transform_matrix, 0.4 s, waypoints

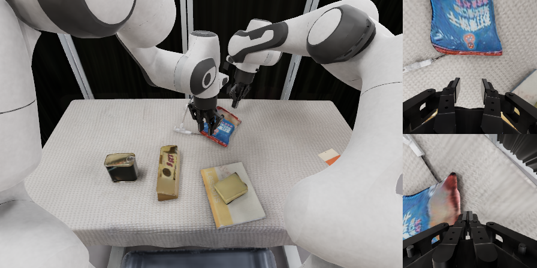R 702 -151 47, -15 22 -96, 65 -71 -26, 1. L 497 -24 93, -1 -1 -100, -62 -79 2, 32. Camera -141 -16 669, 73 1 -69, 0 -100 -2
right matrix: 0.745 0.650 -0.149 0.702 0.666 -0.713 0.218 -0.151 0.035 -0.261 -0.965 0.047; gripper: 0.001
left matrix: 0.786 -0.618 -0.010 0.497 -0.618 -0.786 -0.014 -0.024 0.001 0.017 -1.000 0.093; gripper: 0.032

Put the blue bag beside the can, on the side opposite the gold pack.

right matrix: 0.744 0.651 -0.149 0.702 0.667 -0.713 0.216 -0.152 0.034 -0.260 -0.965 0.047; gripper: 0.000
left matrix: 0.795 -0.607 -0.008 0.509 -0.607 -0.795 -0.003 -0.023 -0.005 0.007 -1.000 0.042
